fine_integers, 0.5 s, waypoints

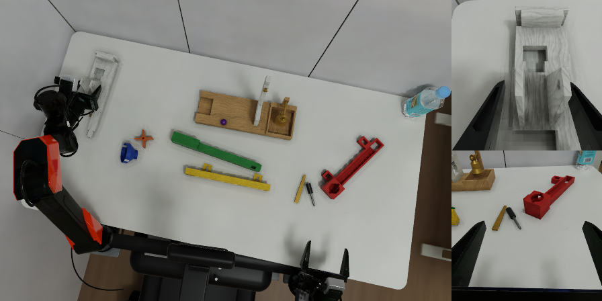R 122 -330 106, 100 0 -6, -1 -100 -4, 94. L 448 459 41, 88 -3 -47, -4 -100 -1, 60. Camera 163 -35 1047, 17 3 -98, 21 -98 1
12189,-33018,10581,-22687,472,-21385,9420,44831,45927,4140,26799,-551,16112,5990

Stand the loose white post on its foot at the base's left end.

12189,-33018,10581,-22687,472,-21385,9420,45695,45745,3615,26774,-478,16049,5939
